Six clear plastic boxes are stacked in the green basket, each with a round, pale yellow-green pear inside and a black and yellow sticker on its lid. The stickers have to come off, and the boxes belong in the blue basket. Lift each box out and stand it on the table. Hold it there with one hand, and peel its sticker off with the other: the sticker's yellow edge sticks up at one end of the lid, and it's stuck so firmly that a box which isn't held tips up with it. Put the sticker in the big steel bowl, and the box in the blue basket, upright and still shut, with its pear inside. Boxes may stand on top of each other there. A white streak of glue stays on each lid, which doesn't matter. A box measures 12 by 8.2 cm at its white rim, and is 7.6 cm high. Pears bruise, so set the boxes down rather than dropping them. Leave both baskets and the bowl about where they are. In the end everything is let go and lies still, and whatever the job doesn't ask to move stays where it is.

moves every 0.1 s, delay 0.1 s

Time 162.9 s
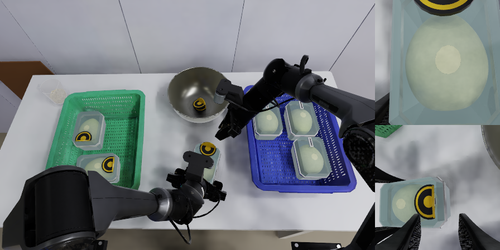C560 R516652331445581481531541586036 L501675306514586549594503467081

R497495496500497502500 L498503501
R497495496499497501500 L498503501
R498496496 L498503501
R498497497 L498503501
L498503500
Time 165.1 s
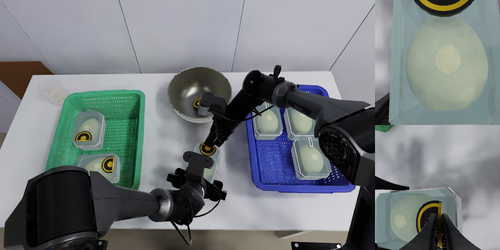C560 R508661327448581474527545585003 L501675306514585551595503468081

R500503497 L498506498
R500503497 L498506498
R500502497 L498506498
R500501497 L498506498
R500499497 L498506498
R500493497 L498506498
R500487498 L498506498
R500479498 L498506498
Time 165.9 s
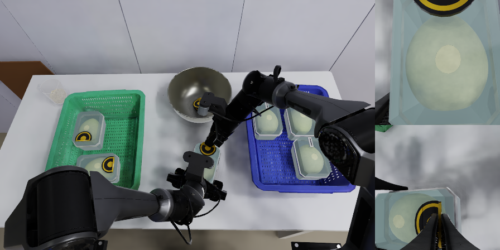C560 R508661327449582474528545585002 L501675306514585551595504468081

R501471499500500501498 L498506498
R501465499501499503498 L498506498
R501463500504499505498 L498506498
R502471506505499505498 L498506498
R502480508505500504498 L498506498
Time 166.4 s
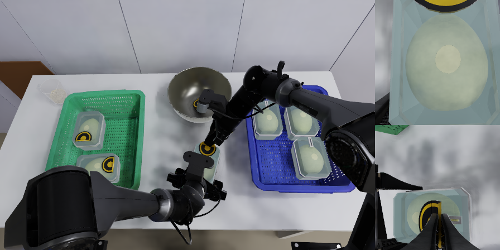C560 R507653325448581474527545585002 L501675306514585551595504467081

R502488507503500502498 L498506498
R503490508503501502498 L498506498
R503490508503501502498 L498506498
R503490508503501502498 L498506498
R502491507 L498506498
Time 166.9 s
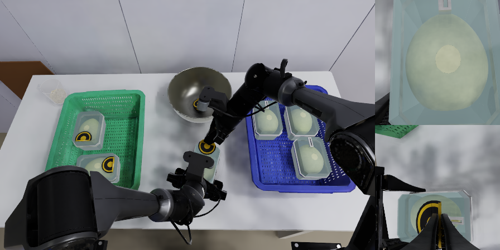C560 R507651325447581474526545586002 L501675306514585551595504468081

R501493506 L498506498
R500496504 L498506498
R500498501 L498506498
L498506498
L498506498
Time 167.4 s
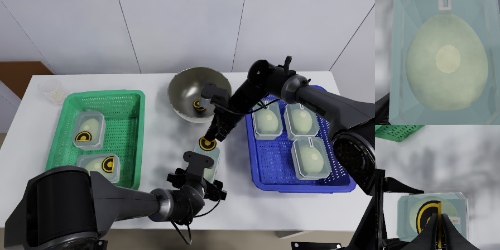C560 R507650327446581476526543586002 L501675306514585551595504468081

L498506498
L498506498
R499499509501504498498 L499503499499500501520
R499497518503508496498 L500500500500500500520
R497492539508518491498 L499492497500500500513
R497490557511526487498 L499481494
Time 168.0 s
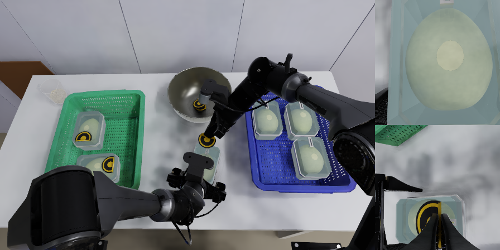C560 R507647331447582481533541585002 L501676306513585550595505468099

R497493563513529487498 L497460489
R496498559512528488498 L496443485
R496514559512528487498 L493439488500503500500
R495527563513530486499 L492442493499505500500
R493542567513530486499 L472455500497515502500
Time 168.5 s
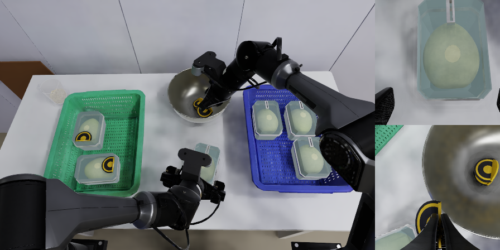C560 R506646355462592514569518570002 L498659302512586550594506468099

R492550568513529487499 L453465504495523504500
R490553554510520491499 L439480507494529506500
R492536532507511495499 L455489503495524504500
R490534522505504498499 L462493502495524502500
R491520515504502500499 L473493502497520500500
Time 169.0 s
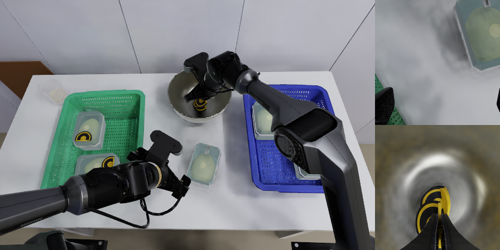C560 R505665373481594530586502551002 L477651305516592537581509442099

R491517513504501500499 L465494504497523501500
R493510508 L470493504498520500500
R492511509 L462494506498524501500
R493508507 L468494504498519500500
R494507506503499500538 L457495505497525502500
